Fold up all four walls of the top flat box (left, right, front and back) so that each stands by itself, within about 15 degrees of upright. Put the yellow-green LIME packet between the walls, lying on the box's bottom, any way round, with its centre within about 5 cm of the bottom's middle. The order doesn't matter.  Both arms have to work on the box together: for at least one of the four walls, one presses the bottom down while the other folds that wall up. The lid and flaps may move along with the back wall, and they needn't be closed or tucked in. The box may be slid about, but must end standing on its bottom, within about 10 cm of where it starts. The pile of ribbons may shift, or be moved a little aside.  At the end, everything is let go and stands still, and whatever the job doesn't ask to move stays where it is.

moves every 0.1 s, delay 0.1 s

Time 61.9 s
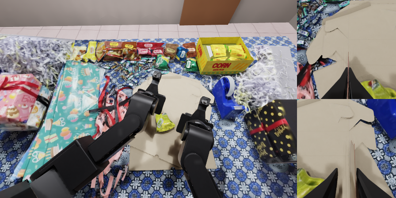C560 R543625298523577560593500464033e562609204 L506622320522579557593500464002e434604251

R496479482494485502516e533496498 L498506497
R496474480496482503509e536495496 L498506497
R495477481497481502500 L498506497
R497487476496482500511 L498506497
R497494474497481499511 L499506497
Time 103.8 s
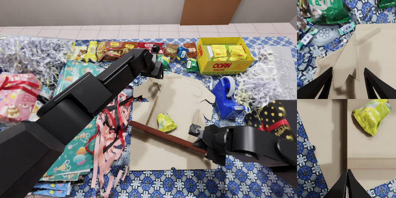C560 R541624274459590514535501594002e628578227 L510629355542589519585469457052e439582287

L522487493504499509487
L530487491505501508482
L531489490505501507489
L526494490503500507494
L520497491502501505500
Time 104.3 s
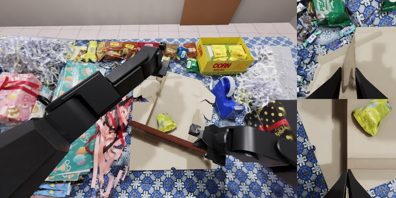C560 R541624274459590514535501594002e628578227 L513626354526593527591486462024e444581289

L520496493503501506488
L517497494504499509488
L521497492503500506495
L518498493501501503489
L508500496500501503489e506493506
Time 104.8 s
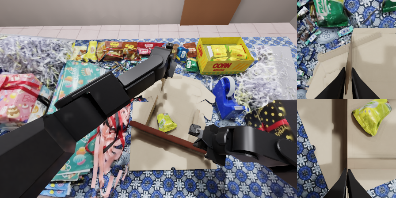C560 R541624274459590514535501594002e628578227 L517625353514594532593498465007e449579291

L506500498e503493506
L504500499
L502502499
L502502499
L502502499
L502502499
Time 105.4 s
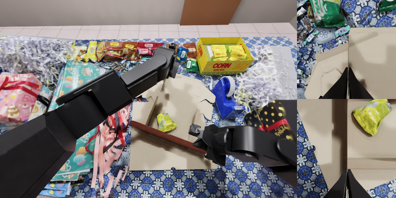C560 R541624274459590514534501594002e628578227 L519624353513594532593500464002e451578293

L502502499
hold
hold
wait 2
L498491496507500497499
L496480492514500494499
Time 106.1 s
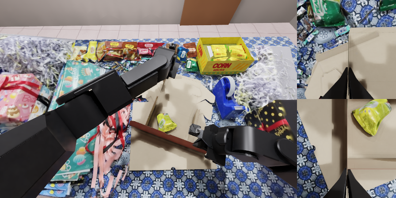C560 R541624274459590514535501594002e628578227 L519624353512594533593501464002e450578292

L494472487519501492499
L490475483517501492499
L491476481517501492499
L490476480517501492499
L489479478517501491499
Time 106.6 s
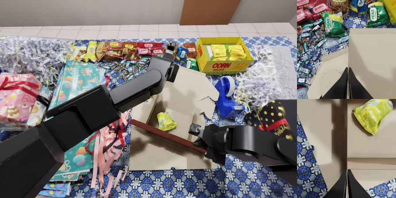C560 R541624274459590514535501594002e628578227 L518613348521578559593502464002e441585285

L488479476517501492499
L487481474516500492499
L487483473516501492499
L486486472516501492499
L485488471515500492499
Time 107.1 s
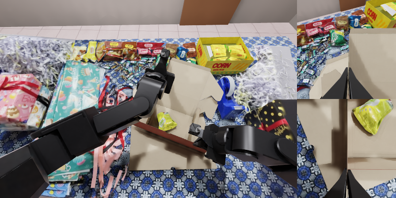C560 R541624274459590514535501594002e628578227 L514605338530552580593502464002e432593272

L484491470515500493499
L484493469515500492499
L483496468514500493499e481513456
L483498468514500493499
L483502471512499493499
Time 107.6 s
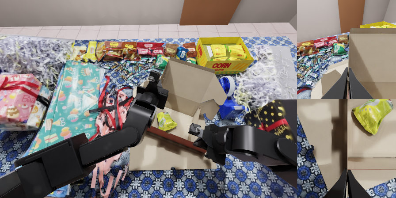C560 R541624274460590515535501594002e628578227 L510600327535523591593502463002e425599257

L485503475509499495499
L487503480507499496499
L490504486503499497499
L491505489502499498499
L491503489503499498499
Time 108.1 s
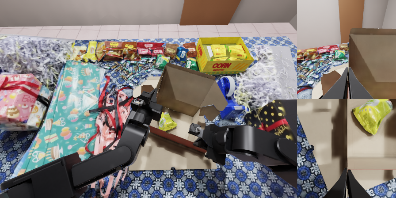C560 R541624274460590515535501594002e628578227 L506600317537501593593501463002e421601244

L490506489503499498499
L491506490502500498499
L491506491502499499499
L491506489502499499499
L491507489502499498499
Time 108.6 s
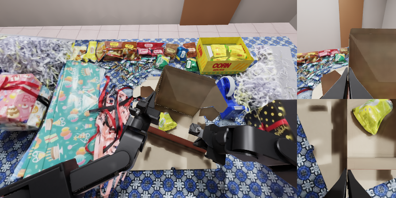C560 R541624274460590514535500594002e628578227 L505600314537492593593501463002e420602241

L492506491
L494506494
L495505495
L495505495
L495505495
L495505495
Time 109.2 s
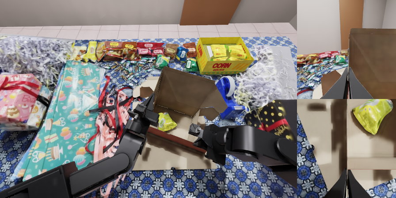C560 R541624274460590514534500594002e628578227 L504601313536488592593501464002e419602238

L495504496
L496502497
L498500498
hold
hold
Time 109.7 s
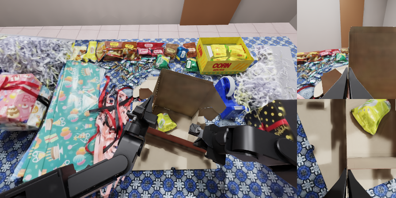C560 R541624274460590514534500594002e628578227 L503602311536490593593501464002e419602237

hold
R500500499500500500529 L500499500500500500529
R500500499500500500529 L500499500500500500529
R499498499500500500521 L500497501501500500520
R497494501 L500495503
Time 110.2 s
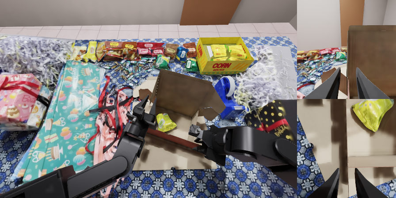C560 R542626274461591513535501594026e628578227 L503603311536491593593500464027e419602236

R496494502 L500495503
R497495502 L500496502
R498495502 L500497501
R501484499 L495495490
R506473498 L489492478
R510466495 L482491477
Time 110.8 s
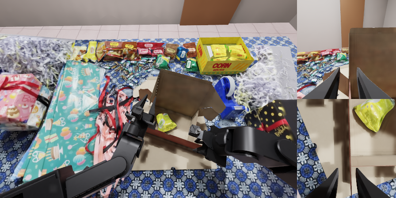C560 R541623272460591512535503594030e628577226 L501601310535489593594501465029e417601236

R514470494503500499500 L482494480
R509477492 L484492489
R507484489 L485491495
R507486490 L486494497
R508488492 L486494499
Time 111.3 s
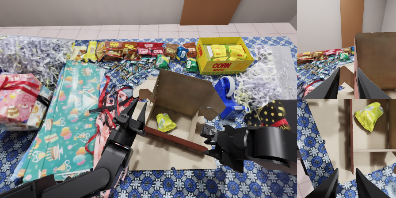C560 R545612269460591514534501594030e633570225 L493598303536490593593501463029e408597231

R506490493 L489495499
R505492495 L492497498
R505493495 L492498499
R506494495 L492498499
R505494495 L492497499
